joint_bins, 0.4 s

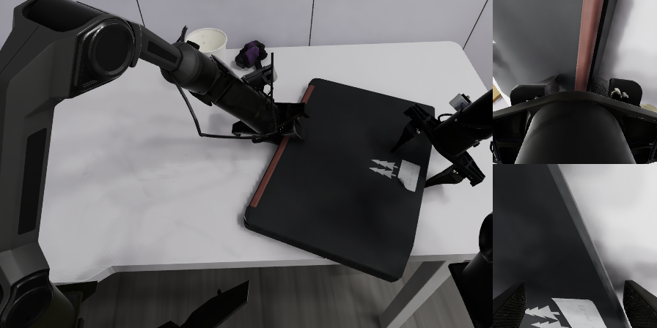R joints -20 95 -30 45 37 -9, 230 -284 28, 12 41 -91, -75 -56 -35, 75. L joints -40 126 -73 -71 26 41, 321 -75 27, 8 -63 -77, 32 75 -58, 38. Camera -184 36 593, 62 -3 -79, -8 -100 -2

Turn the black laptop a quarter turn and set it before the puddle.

129 125 126 123 130 135 186 126 125 126 142 123 114 94
